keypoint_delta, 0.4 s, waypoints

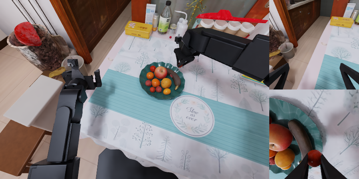R 242 479 429, -1 100 0, 96 2 28, 20. L -213 428 341, -1 34 94, 100 0 1, 99. Base. Camera 568, 0 87 50, 100 0 0

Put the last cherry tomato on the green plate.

R411520530502501501493501499 L500500500496500500505500500 B500500500
